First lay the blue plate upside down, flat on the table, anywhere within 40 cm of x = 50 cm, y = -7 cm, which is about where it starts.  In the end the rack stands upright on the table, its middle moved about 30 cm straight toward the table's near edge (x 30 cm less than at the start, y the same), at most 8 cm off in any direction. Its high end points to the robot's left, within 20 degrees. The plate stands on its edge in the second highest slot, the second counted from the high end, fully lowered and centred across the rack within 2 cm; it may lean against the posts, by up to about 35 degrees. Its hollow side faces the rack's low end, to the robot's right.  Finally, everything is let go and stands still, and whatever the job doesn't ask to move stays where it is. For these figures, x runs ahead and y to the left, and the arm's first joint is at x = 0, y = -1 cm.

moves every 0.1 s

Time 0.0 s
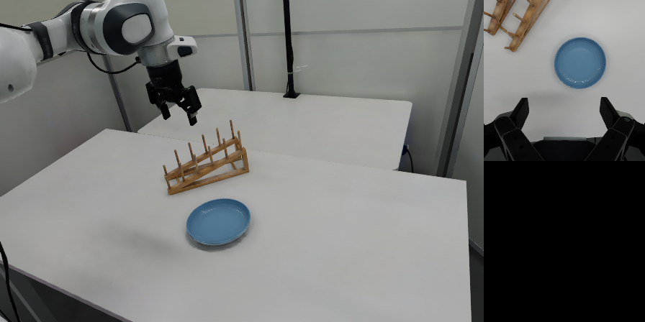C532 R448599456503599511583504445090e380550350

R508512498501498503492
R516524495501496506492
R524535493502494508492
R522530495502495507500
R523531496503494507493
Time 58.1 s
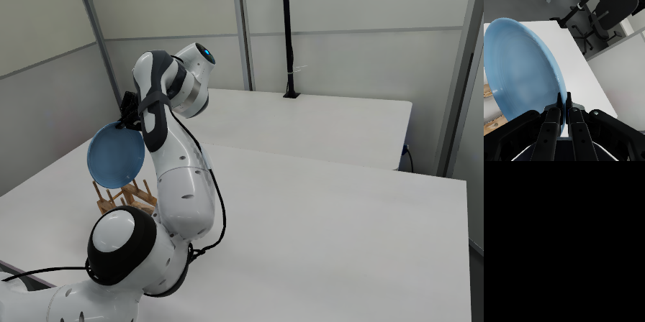C532 R397605476416553515472435571007e444610354

R498498498
R498498499
R498499499
hold
hold
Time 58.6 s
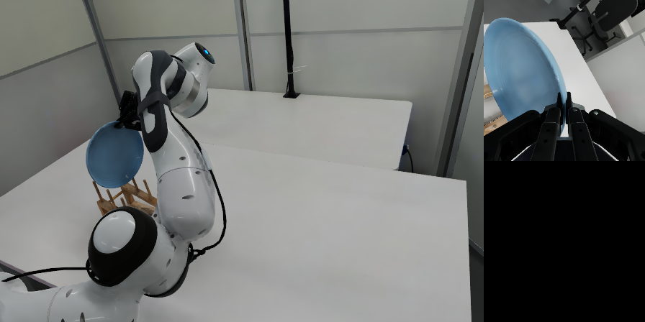C532 R396604475416553514471435570007e444611354

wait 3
R501511500499499500494
R501522499
R500536500498498499494
R500547501498498497494e503504493
R500538502499499497494e501498494
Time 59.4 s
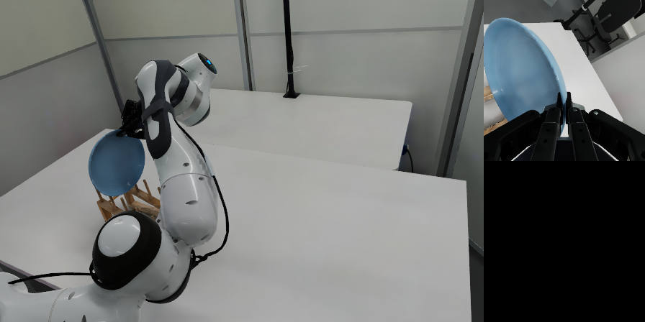C532 R396612474416552511470437571007e445613354

R499536503499500496494
R499531504500500495494
R499528504500500495494
R499528505499501494494
R499526507499501493494e497485498
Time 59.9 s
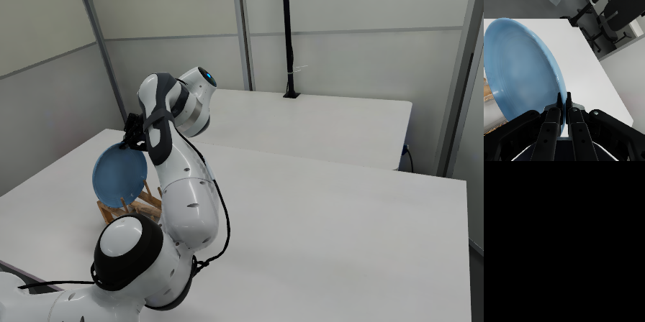C532 R394622474416554509469439573007e445615352

R499523507499501492494e497483499
R501519506500501492494
R502516506499501492494
R503516506499501492494
R503517507499501491494
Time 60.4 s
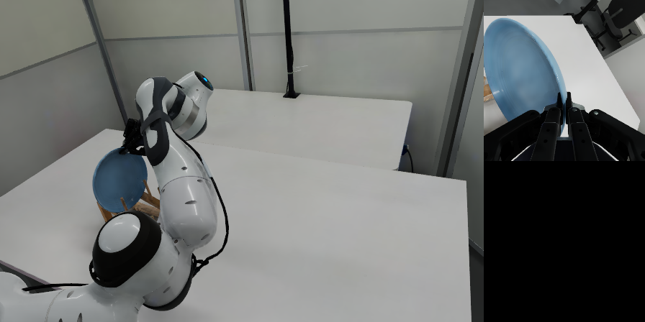C532 R393625475417556508467441574007e445614352

R502517507499501491494
R502516508499501491494
R502513508500501492494
R503510508500501493494
R504508508500501494494
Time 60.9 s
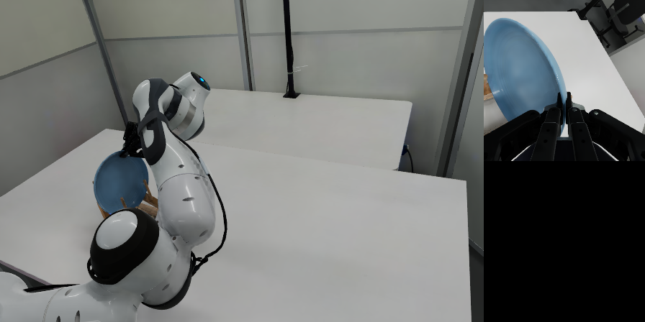C532 R392628475420559507465443574007e445612353

R504508508500501494494
R504508508500501495494
R504508508500501495494
R503506507500501495494
R502503505501500496494
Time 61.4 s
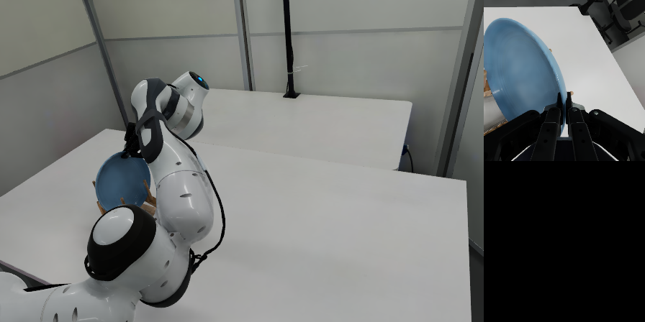C532 R392630476422561508464444575007e444611353

R502502503
R502501502
R502500501
hold
hold
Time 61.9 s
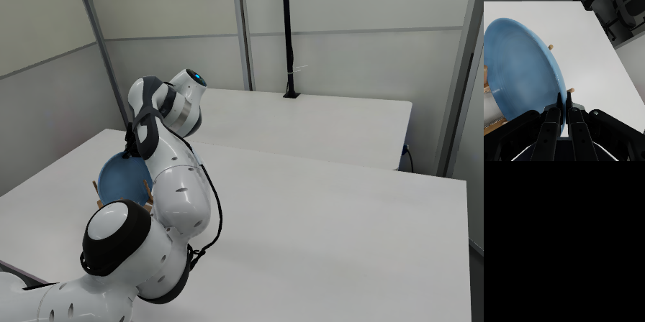C532 R393630476423564508462445574007e444609353

hold
hold
hold
hold
R499500500500500502530
R499500500500500502530
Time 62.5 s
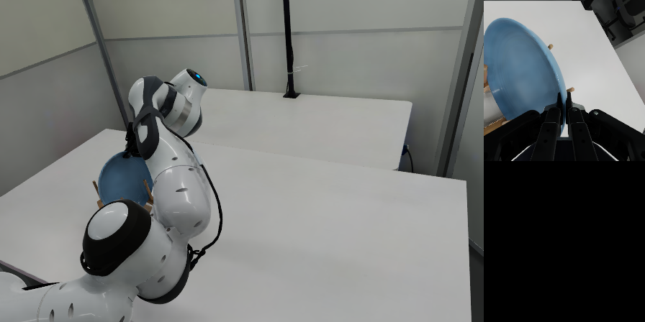C532 R393630477423564509462445574012e444609353

R498500500500500502530
R498499499499500501520
R498499499499500501507
R499499499
R500499498
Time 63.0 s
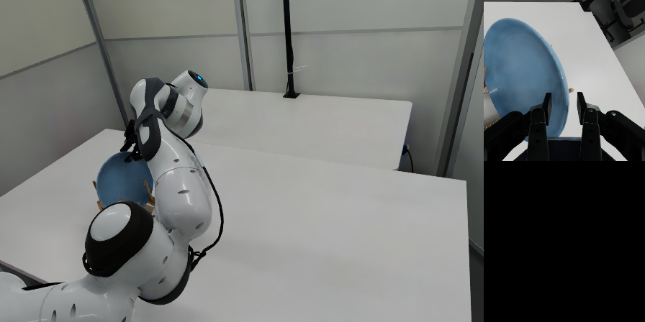C532 R393631477422563508463444574037e444610354

R500499498
R500499498
R500499498
R500499498
R500499498
R515486496499500500507
R531473495500500500507
R545462494500500500513
R551456494500500500507
R537467497500499499506
